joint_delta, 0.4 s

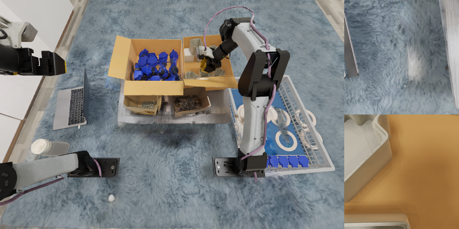R joints 4 145 133 -78 -33 -90, 481 -190 65, -3 55 -84, 100 7 1, 22. L joints 13 77 97 -82 7 11, 278 352 300, 47 -2 -88, -2 -100 2, 94. Camera -7 -36 618, 38 1 -93, 0 -100 -1

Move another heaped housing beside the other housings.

R500506500501500500501
